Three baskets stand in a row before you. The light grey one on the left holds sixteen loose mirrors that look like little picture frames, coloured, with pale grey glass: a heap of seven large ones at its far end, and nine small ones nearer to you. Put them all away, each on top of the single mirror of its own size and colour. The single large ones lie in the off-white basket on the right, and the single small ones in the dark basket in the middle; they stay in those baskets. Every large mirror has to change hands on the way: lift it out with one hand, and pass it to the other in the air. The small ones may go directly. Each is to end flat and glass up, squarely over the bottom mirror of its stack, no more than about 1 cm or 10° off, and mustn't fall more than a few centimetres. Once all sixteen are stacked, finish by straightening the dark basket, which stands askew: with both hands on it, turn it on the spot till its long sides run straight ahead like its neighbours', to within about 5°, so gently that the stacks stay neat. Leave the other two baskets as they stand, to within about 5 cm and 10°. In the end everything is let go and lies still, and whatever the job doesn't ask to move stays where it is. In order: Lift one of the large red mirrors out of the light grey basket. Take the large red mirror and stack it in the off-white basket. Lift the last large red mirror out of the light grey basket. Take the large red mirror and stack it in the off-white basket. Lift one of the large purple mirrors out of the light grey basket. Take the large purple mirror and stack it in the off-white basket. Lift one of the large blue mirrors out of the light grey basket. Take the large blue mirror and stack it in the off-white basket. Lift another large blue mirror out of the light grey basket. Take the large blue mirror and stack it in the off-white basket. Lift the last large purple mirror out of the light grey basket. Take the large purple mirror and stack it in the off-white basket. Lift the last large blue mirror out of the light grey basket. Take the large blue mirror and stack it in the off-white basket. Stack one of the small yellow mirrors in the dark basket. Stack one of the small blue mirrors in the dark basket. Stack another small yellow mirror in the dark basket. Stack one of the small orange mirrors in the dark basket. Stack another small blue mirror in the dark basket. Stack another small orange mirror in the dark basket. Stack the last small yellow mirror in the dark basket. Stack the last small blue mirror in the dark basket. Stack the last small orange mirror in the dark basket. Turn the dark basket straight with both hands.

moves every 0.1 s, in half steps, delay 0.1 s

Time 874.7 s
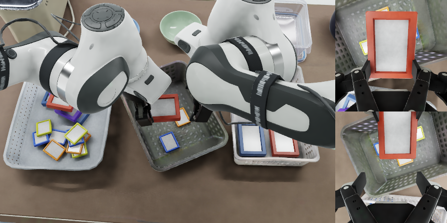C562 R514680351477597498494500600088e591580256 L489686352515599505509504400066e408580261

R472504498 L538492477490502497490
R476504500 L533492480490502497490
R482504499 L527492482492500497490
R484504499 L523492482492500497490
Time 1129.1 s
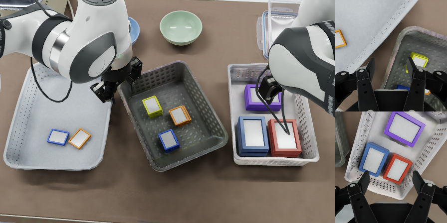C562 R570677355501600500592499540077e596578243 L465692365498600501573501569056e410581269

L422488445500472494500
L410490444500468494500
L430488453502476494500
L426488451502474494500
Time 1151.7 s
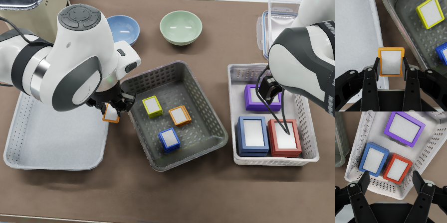C562 R570677355501600500592499540077e596578243 L468691353501600503599500487038e407580257

L579492514494472500490
L589490516494468500490
L571490511494476502490
L575492511494476502490
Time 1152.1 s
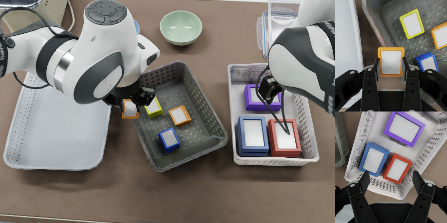C562 R570677355501600500592499540077e596578243 L479691356502600503600498500038e410581265

L579492514494474502490
L591492516494470502490
L573492509494478502490
L577502509494476502490
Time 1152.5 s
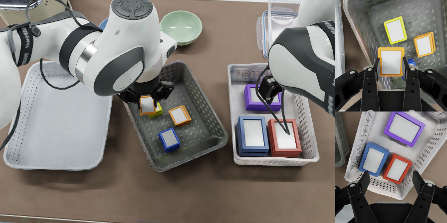C562 R570677355501600500592499540077e596578243 L489691359502600503599498513038e414583273

L579510510494472502490
L589514514494468502490
L573510507494478502490
L561524506494478502490
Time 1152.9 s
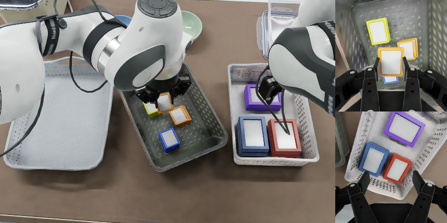C562 R570677355501600500592499540077e596578243 L500693361502600503596497526038e418586281

L546532505494480504490
L538536503496478504490
L536534501496480502490
L532528502498484502490
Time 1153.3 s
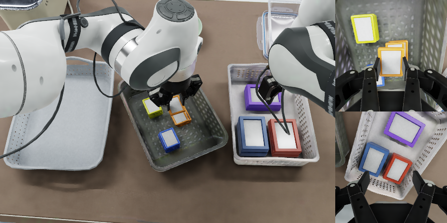C562 R570677355501600500592499540077e596578243 L505699362501600501593499536038e421589287

L524522502500490502490
L518518503500494502490
L512514501
L510512501
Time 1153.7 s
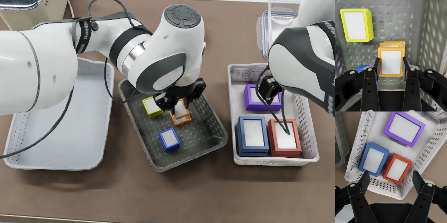C562 R570677355501600500592499540077e596578243 L507704362501600500592499539038e423591291

L510512501
L510512501
L510510499
L508506499
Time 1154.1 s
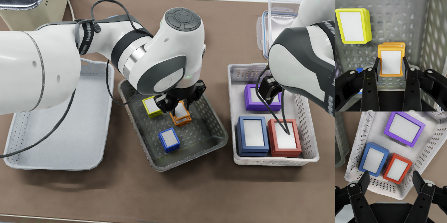C562 R570677355501600500592499540077e596578243 L507706363501600500592499539038e423592292

L508500499
L506496500
L506494500
L506494500
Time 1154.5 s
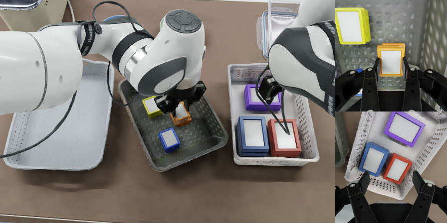C562 R570677355501600500592499540077e596578243 L508707363501600500592499539038e424592292

L504494500
L500496500
hold
L496500498
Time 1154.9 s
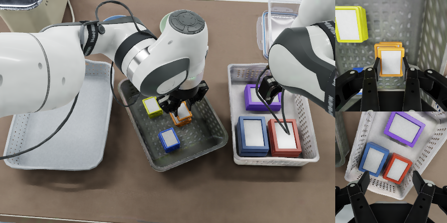C562 R570677355501600500592499540077e596578243 L509706363501600501592499540038e424593292

L496500498
L496500496
L496500496
L498500496
L498498498
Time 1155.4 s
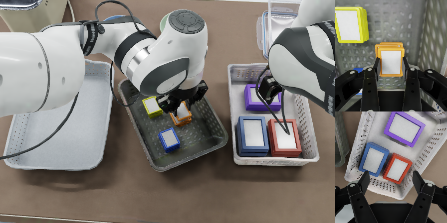C562 R570677355501600500592499540077e596578243 L508706363500600500592500540038e424593292

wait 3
L502510502
L504524504
L504524504
L506522504
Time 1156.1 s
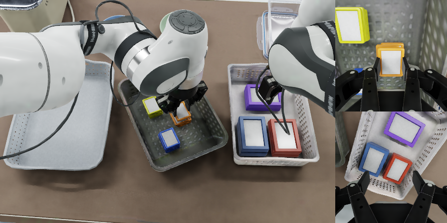C562 R570677355501600500592499540077e596578243 L508707363499600500592501540038e425593292

L506516504500498498514
L508510505502498498513
L508508505502498498513
L508508505502500496507
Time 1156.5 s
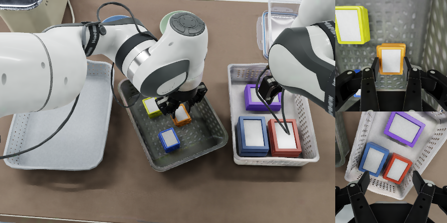C562 R570677355501600500592499540077e596578243 L508708362499600500592501540051e425593293

L508508505
L508506503
L504506502
hold
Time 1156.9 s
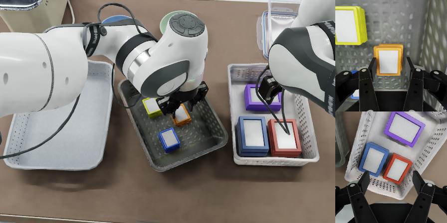C562 R570677355501600500592499540077e596578243 L509709363500600500592500540051e425594293

R482504507500500500479 L500476500
R465506515500500500479 L498450500
R441510522500500502480 L498420498
R426512533498500504495 L493398492500500500500
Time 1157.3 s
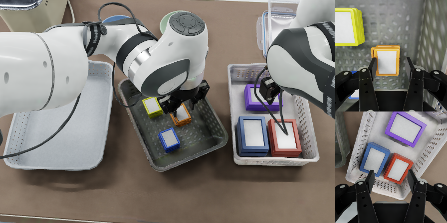C562 R568677355501600500592499540056e596578244 L510707365501600502591498541051e425593292

R423514540 L489390485
R419516546496500506500 L474388470498502496505
R415516550495500508500 L461394459497502492505
R417516550495500508500 L449404454495504492505
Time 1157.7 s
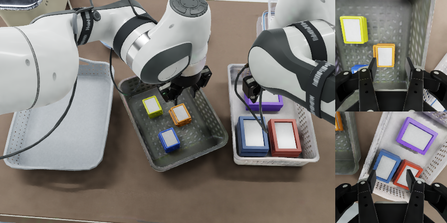C562 R557679358499600500592501540056e595579249 L510693366503600505591496541056e422590287

R413516550495500510500 L422432443495504492500
R411516550495500510500 L401456435497504492500
R413516548495500510500 L393474429497504492500
R413522546495500510500 L389486430499504492500
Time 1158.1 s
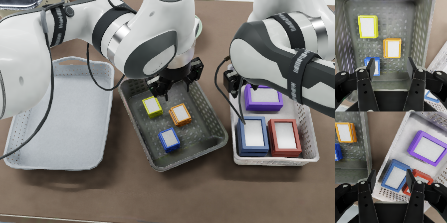C562 R546681362495600498591506540056e594581258 L501684362506600504591493541056e417585277

R413528546495500512500 L387490432501502490500
R415532544495500512500 L389494434503502490500
R423548540495502512500 L395512437503502490500
R430562533495502512500 L399530439505502490500
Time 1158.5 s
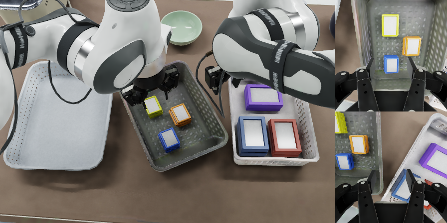C562 R536685366491599496591510540056e593583267 L488684356509599505591490540056e411581265

R440566528495502510500 L412542444505502490500
R453568521497502508500 L437556456503502490500
R463560517496500506500 L460558469501502492500
R473552514 L478554477502502494500
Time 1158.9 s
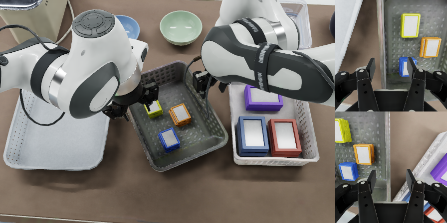C562 R530695368488599494591514540056e592586274 L479692351512599507591486540056e408580258

R479542512 L489548483
R483532511 L495538486
R487528511 L499536488498502496500
R489526509 L503532490498502496500
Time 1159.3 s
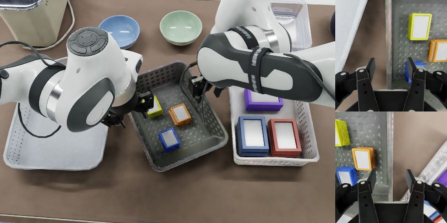C562 R528700368486599493591515540056e591588277 L477698350513599508590485540056e408580259

R489524509 L505530490498504496500
R491524509 L505528490
R490526507 L503526490
R492526507 L501526490
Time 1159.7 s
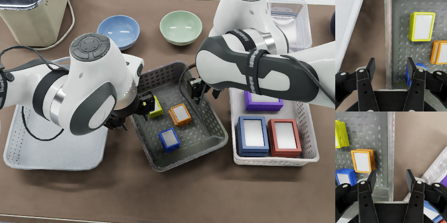C562 R527702368486599493590515540056e591589278 L478702350513599508590485540056e409580261

R492524507 L501522492
R494520506 L499516490
R496514506 L499510490
R496512506 L497508490
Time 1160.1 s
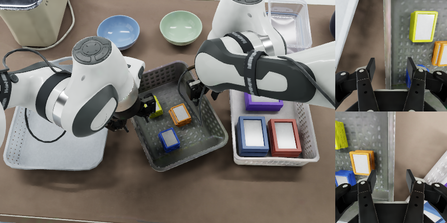C562 R527703368486599493590516540056e591589279 L479704351514599508590485540056e410580263

R496510506 L497506490
R496510504 L497504490
R496508502 L497504492
R498504500 L496502494
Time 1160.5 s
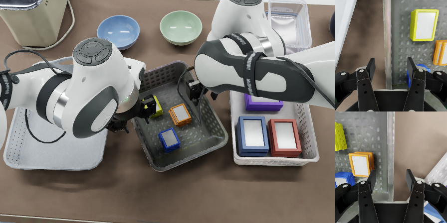C562 R526705369486599493591515540056e590590280 L479704350514599507591484539056e410580263

L496500498
L496498498
L496496498
L498496498
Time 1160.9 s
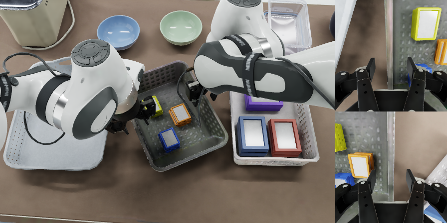C562 R526705369486599493591515540056e590590280 L478705350514599507591484539056e410580263

L498496498
L498496498
L498496498
L498496498
L498496498
L498496498
L498496498
hold
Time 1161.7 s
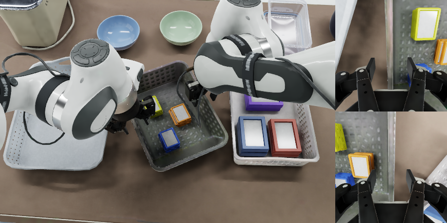C562 R526705369486599493591515540056e590590280 L478704350515599507591484539056e410580262

hold
hold
hold
hold
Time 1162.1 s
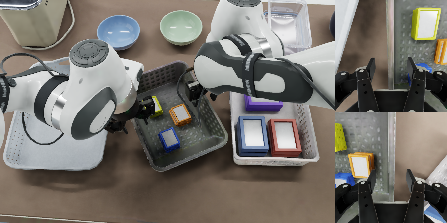C562 R526705369486599493591515540056e590590280 L478704349515599507591484539056e409580262

R502498500500502500460 L502500500498500500460
R502498500500502500460 L502500500498500500460
R500498500500500500460 L502500500498500500460
R500500500500500500460 L502500500498500500460
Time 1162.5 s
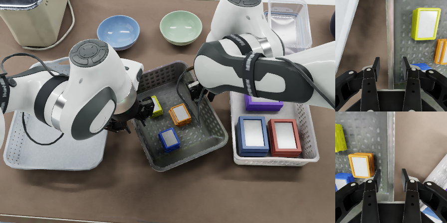C562 R526705369486599494591515539025e590590280 L478704349515599507591484539026e409580262

R500500500500500500475 L502500500498500500473
R500500500500500500484 L502500500498500500484
R504502500500500500495 L498502498498500500493
R504502502500500500495 L498502500498500500494
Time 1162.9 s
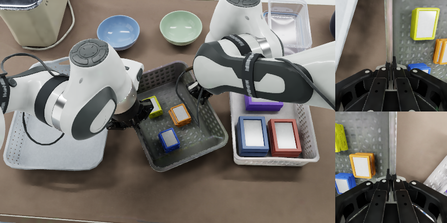C562 R526705369486599494591515539005e590590280 L478704349515599507591483539006e410580262

R504502502500500500495 L498502500498500500494
R504502502 L498502500498500500494
R504502502
R504502502
R504502502
R504502502
R506500502 L498500502
R506498502 L498498502
R506498500500504500495 L498498504500504502494
R508498497500506500495 L496498506500506502494
R508498495500510500495 L497500508500510500494
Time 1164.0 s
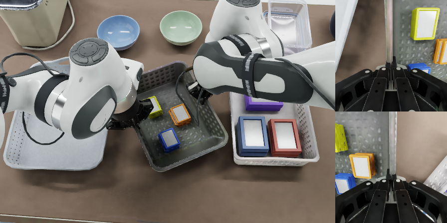C562 R526704368486599494591515539005e590590280 L478704349515599506591484539006e409580262

R509498491500512500495 L495500510500512500494
R511498489500514500495 L495500510500514500494
R511498487500516500495 L497500512500516502494
R513498485502518502495 L497500512502518502494
